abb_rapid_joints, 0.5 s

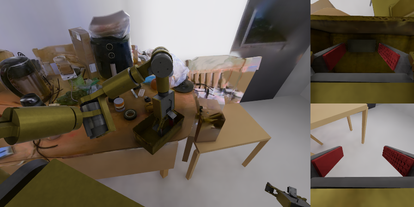R joints -102 91 -104 100 -21 -45 -159, 553 -434 -235, 72 -4 -69, -2 -100 4, 83. L joints -144 -95 140 -84 -49 114 43, 471 153 25, -5 -12 -99, -95 31 1, 75. Torso joints 54. Base. Head 24 42. Camera 53 23 578, 68 30 -66, 41 -91 0
T_ROB_R: MoveAbsJ [-101.9,90.6,-104.3,99.9,-20.7,-44.9,-158.7], vmax, fine, tool0;
T_ROB_R: g_MoveTo 83.0;
T_ROB_L: MoveAbsJ [-143.7,-95.3,140.3,-83.9,-48.5,114.2,42.9], vmax, fine, tool0;
T_ROB_L: g_MoveTo 74.7;
Set_torso [54.1];
Set_base [0.0,0.0,0.0];
Set_head [23.7,41.9];

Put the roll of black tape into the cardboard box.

T_ROB_L: MoveAbsJ [-146.3,-96.1,139.2,-83.4,-50.1,116.2,42.3], vmax, fine, tool0;
T_ROB_L: g_MoveTo 61.5;
